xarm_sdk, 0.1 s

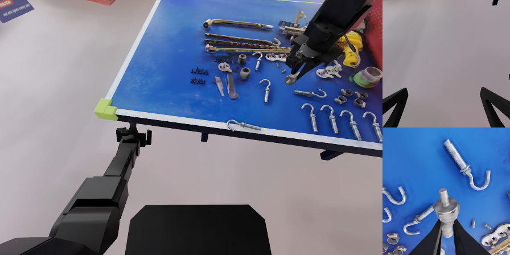R 592 -276 59, -1 3 -100, 81 58 1, 14. L 606 282 -289, 83 11 -55, 1 -98 -18, 99. Base. Camera 219 25 407, 50 0 -87, 0 -100 0
right.set_servo_cartesian([592.2, -275.9, 59.1, 179.4, -2.0, 125.5])
right.set_gripper_position(123)
left.set_servo_cartesian([605.9, 281.7, -289.4, -162.2, -54.8, -14.0])
left.set_gripper_position(841)
base.move(0.0, 0.0, 0.0)

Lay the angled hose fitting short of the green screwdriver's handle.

right.set_servo_cartesian([613.1, -297.5, 58.8, 179.1, -1.7, 121.9])
right.set_gripper_position(0)
left.set_servo_cartesian([605.9, 281.7, -289.4, -162.2, -54.7, -14.1])
